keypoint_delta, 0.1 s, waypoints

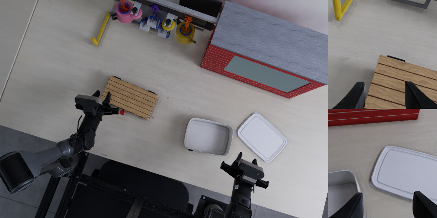R 286 1054 -46, 32 64 70, 91 1 -42, 48. L -231 1116 194, 21 52 83, 98 -15 -15, 39. Camera 1232, 0 99 12, 100 0 0

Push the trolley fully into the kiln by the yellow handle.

R501500500503501497495501501 L492495537501499501491500500
